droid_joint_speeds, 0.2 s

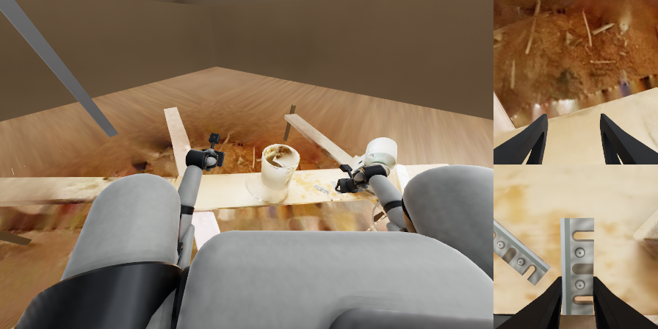R joints -4 39 7 -83 13 59 -30, 494 -449 41, 35 5 -94, 4 -100 -3, 27. L joints 5 19 0 -126 10 65 -7, 581 205 193, 74 -12 -66, -20 -98 -5, 46. Torso joints 680. Base. Camera 63 58 679, 69 0 -72, 0 -100 0

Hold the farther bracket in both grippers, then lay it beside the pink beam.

[0.42, 0.42, 0.50, -0.99, 0.52, 0.18, -0.30, 1.00, -0.02, 0.01, -0.04, -0.17, 0.24, 0.02, -0.35, 0.49, 0.000, 0.000, 0.000, 0.00]
